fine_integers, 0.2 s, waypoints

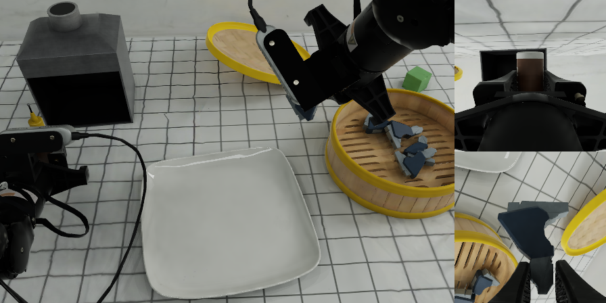R 419 -64 184, 55 12 -83, 68 51 52, 15. L 436 331 57, 94 7 -32, -6 100 3, 35. Camera -4 67 527, 68 -1 -74, -3 -100 -1
41886,-6439,18443,12646,23215,5314,1524,43583,33133,5690,-383,19005,740,3490

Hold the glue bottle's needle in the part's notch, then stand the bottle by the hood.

41033,4176,20147,5371,23548,6360,0,45947,27344,15353,8184,15140,5392,1797
